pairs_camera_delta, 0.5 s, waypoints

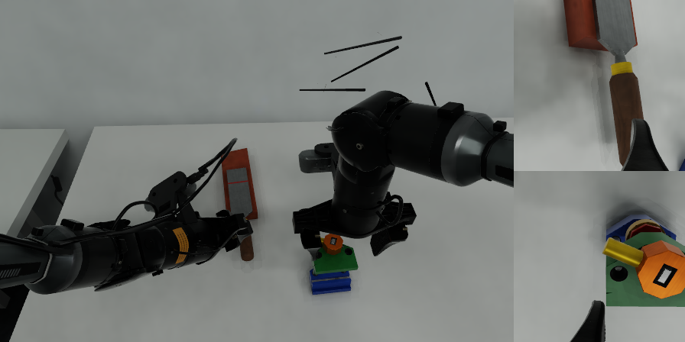R 118 103 524, 2 66 75, 100 -7 4, 78. L -35 94 596, 56 1 83, 75 -43 -50, 38. Camera 580, -5 -67 -74

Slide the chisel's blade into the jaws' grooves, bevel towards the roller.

R: position x=-2 y=-2 z=-1 rotation rx=+0.6 ry=-0.2 rz=-0.4 grip=+1 | L: position x=-8 y=+10 z=+13 rotation rx=-5.7 ry=+2.4 rz=-8.0 grip=+1
